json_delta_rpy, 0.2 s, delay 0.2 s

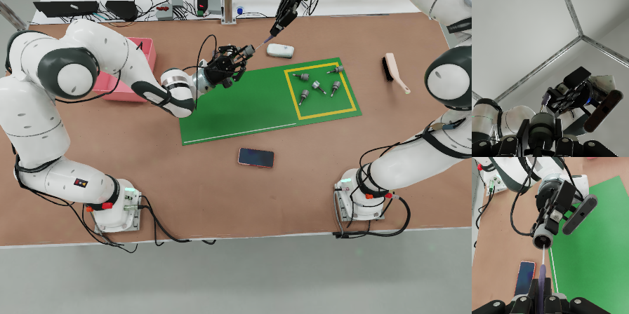R 449 -134 430, -36 48 -80, 91 0 -41, 10. L 424 -46 366, 14 -82 56, 80 43 43, 30. Camera -174 26 1018, 31 -2 -95, -4 -100 1

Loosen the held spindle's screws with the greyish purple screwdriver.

{"right": {"grip": 0.00}, "left": {"position": {"x": 0.2, "y": 0.0, "z": -0.7}, "rotation": {"roll": -0.1, "pitch": 0.1, "yaw": 0.0}, "grip": 0.00}}
